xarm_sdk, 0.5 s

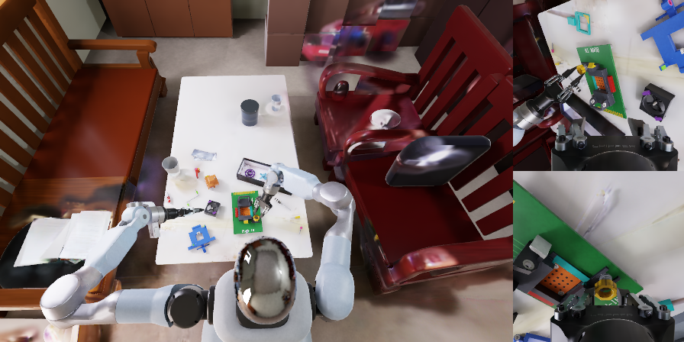R 460 -11 55, -38 33 -86, -65 -76 0, 31. L 432 268 210, 36 -72 -60, 21 69 -69, 62. Camera -90 32 1383, 53 -3 -85, -3 -100 2
right.set_servo_cartesian([460.4, -11.5, 54.8, 180.0, 30.5, -40.9])
right.set_gripper_position(259)
left.set_servo_cartesian([432.4, 267.7, 210.3, -130.8, 23.5, -172.3])
left.set_gripper_position(511)

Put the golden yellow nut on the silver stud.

right.set_servo_cartesian([460.2, -12.6, 47.0, 180.2, 30.7, -41.1])
right.set_gripper_position(0)
left.set_servo_cartesian([432.4, 267.5, 210.4, -130.8, 23.5, -172.3])
left.set_gripper_position(514)
